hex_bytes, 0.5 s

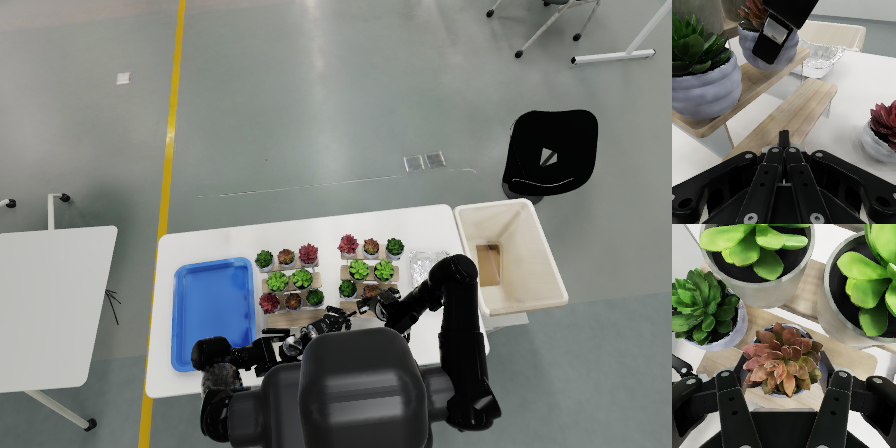R 102 1218 297, -19 86 47, 93 0 37, 61. L 40 1288 246, 78 41 47, 52 0 -85, 0. Camera 1356, -1 91 41, 100 1 0

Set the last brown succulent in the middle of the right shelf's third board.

80F81585680080080071D800800800800800800FFF
